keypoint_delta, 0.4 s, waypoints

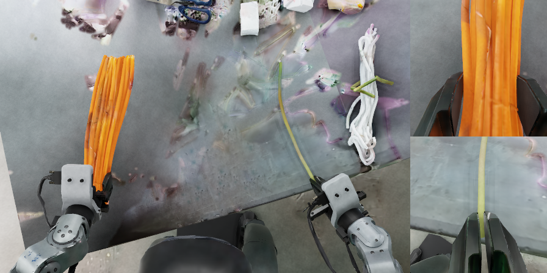R 221 821 43, -37 65 66, 88 1 48, 3. L -213 780 54, 5 72 69, 100 -1 -6, 43. Camera 853, 0 99 16, 100 0 0

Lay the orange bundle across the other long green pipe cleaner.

R506502509475502474463502477 L530503512490502492577501494
